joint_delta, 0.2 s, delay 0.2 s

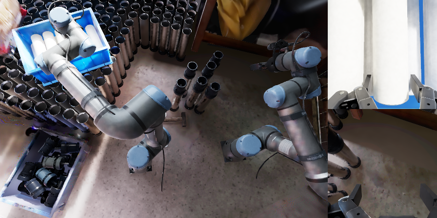R joints -73 -55 -113 -78 82 14, 373 -366 129, 44 -1 -90, 2 -100 2, 87. L joints -51 -98 -83 -75 85 17, 574 566 75, 24 9 -97, 34 -94 0, 61. Camera -109 251 931, 34 -10 -93, -11 -99 7

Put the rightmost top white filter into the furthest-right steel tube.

L500500499501499500460
